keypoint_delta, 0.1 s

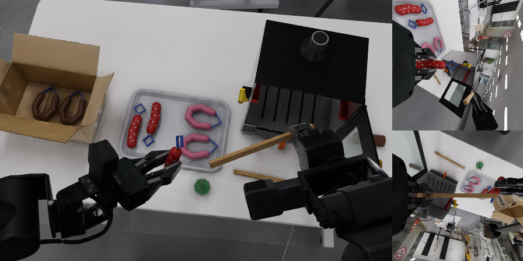R 177 605 235, -9 70 71, -25 -71 66, 10. L -52 718 217, 77 37 52, 62 -21 -76, 25. Camera 894, 0 93 37, 100 0 0

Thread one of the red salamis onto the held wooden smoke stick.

R500500500498493507503507493 L491503484509473497523468491
